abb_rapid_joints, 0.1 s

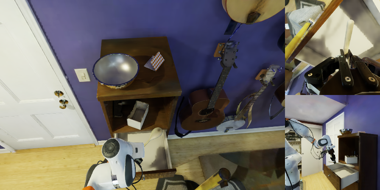R joints -15 -32 16 -156 -8 140 50, 424 -38 259, 26 -24 -93, 68 73 0, 11. Camera 94 -65 1204, 61 -2 -79, -3 -100 0
MoveAbsJ [-15.4,-31.8,16.2,-156.5,-8.4,140.5,49.6], vmax, fine, tool0;
g_MoveTo 10.8;

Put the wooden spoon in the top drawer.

MoveAbsJ [-17.9,-28.3,22.8,-155.5,-8.1,139.7,62.3], vmax, fine, tool0;
g_MoveTo 0.0;
